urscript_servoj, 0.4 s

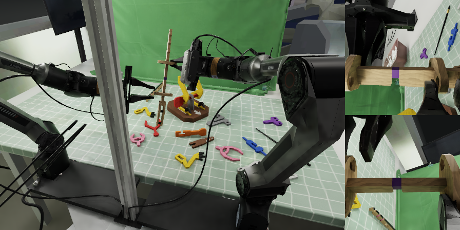R joints 22 70 -42 -80 -49 -2, 241 -21 300, 33 93 -14, 40 -1 92, 8. L joints -32 59 -19 58 -43 22, 176 38 226, 36 -92 -15, -40 -1 -92, 24. Camera -390 -207 531, 81 25 -54, 29 -96 0
servoj([0.3887, 1.2231, -0.7392, -1.4048, -0.8480, -0.0391]) # right
rq_move(235) # right
servoj([-0.5644, 1.0238, -0.3313, 1.0128, -0.7455, 0.3862]) # left
rq_move(195) # left

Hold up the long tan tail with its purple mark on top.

rq_move(255) # right
servoj([-0.6321, 1.1019, -0.3637, 0.8970, -0.7148, 0.4972]) # left
rq_move(196) # left
